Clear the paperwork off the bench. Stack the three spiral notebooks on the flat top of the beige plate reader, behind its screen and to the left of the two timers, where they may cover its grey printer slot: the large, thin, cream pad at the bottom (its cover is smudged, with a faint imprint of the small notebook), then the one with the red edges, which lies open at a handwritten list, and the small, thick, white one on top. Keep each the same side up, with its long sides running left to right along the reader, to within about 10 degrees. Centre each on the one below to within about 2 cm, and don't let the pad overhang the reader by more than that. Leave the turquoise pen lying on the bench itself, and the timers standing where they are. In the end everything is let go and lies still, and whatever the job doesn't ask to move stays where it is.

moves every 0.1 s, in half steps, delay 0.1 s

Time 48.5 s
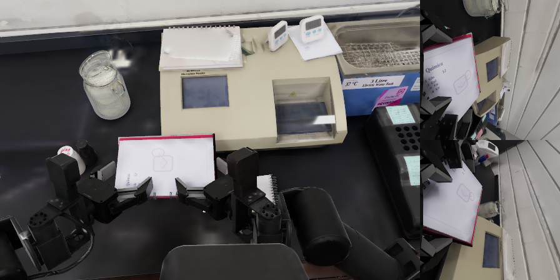C557 R488665348439533572579523557096e590684283 L459664347554533577584477451095e372626244

R502462549499494504500e487486536 L540468548500508497500
R502462552499494504500e485486535 L539468553500508497500
R500464548499494504500 L539470547501508498500
R500462548500494506500 L539470547501508498500
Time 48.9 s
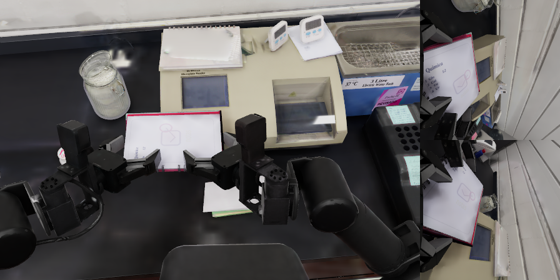C557 R491660360439534572579524556096e590680290 L463659359555533577584476451095e371628258

R501462551499494504500 L539472553498506499500
R499464547499494504500 L537472548498506499500
R498466548499494504500 L536474550498508499500
R498470551497494503500 L536478556497508497500
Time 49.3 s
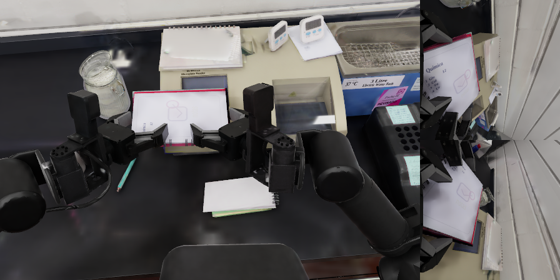C557 R495655373439534571579525556096e590675297 L466654371555534576584475451095e374628271

R498470548499494504500 L536478550498506499500
R496472550499494504500 L535480551498506499500
R497474556497494503500 L534484556497506497500
R495474551497494503500 L535484551497506497500e527512558
